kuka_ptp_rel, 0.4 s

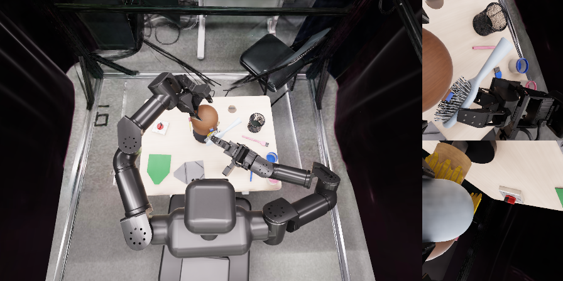R joints -51 -66 90 -130 53 18 2, 421 -44 171, 62 76 -20, -18 39 91, 70. L joints -99 18 -106 -58 55 3 -82, 521 -8 276, -32 -56 -77, -87 50 0, 101. Camera 25 1 1270, 33 -2 -94, -4 -100 1

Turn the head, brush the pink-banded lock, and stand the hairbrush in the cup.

R: PTP_REL {A1 -0.55, A2 0.55, A3 -0.23, A4 1.26, A5 -0.62, A6 -1.30, A7 -0.52}
R: GRIP(49.9)
